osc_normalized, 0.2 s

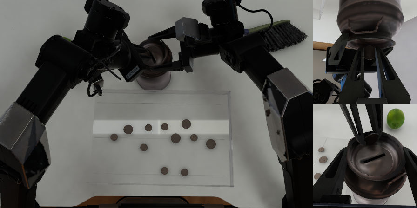R 409 16 154, -9 96 -25, 99 10 1, 70. L 397 37 174, 32 -54 -78, 87 50 1, 18. Camera 103 1 876, 25 1 -97, 0 -100 -1

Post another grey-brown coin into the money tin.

[0.000, 0.000, 0.000, 0.000, 0.000, 0.000, -0.21, 0.014, -0.016, -0.033, -0.010, 0.002, 0.005, 0.94]
